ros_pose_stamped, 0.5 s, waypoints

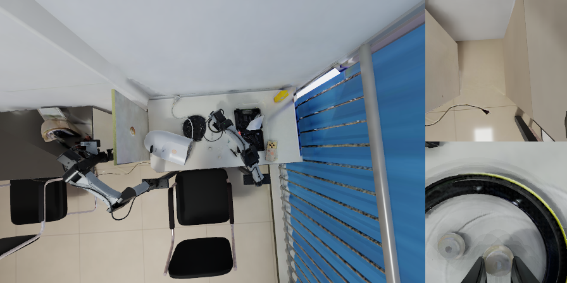R 460 -110 31, 24 22 -95, 71 -71 1, 19. L 274 566 319, 48 -1 -88, 0 -100 1, 98. Camera 249 -73 1207, 5 1 -100, -4 -100 -1
right_pose: {position: {x: 0.4603, y: -0.1096, z: 0.0309}, orientation: {x: -0.911, y: -0.378, z: -0.155, w: 0.056}}
right_gripper: {position: 0.0188}
left_pose: {position: {x: 0.2735, y: 0.5660, z: 0.3191}, orientation: {x: 0.968, y: 0.000, z: 0.249, w: 0.005}}
left_gripper: {position: 0.0982}

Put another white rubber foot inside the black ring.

right_pose: {position: {x: 0.4609, y: -0.1094, z: 0.0120}, orientation: {x: -0.908, y: -0.384, z: -0.151, w: 0.066}}
right_gripper: {position: 0.0000}
left_pose: {position: {x: 0.2736, y: 0.5660, z: 0.3192}, orientation: {x: 0.968, y: 0.000, z: 0.249, w: 0.005}}
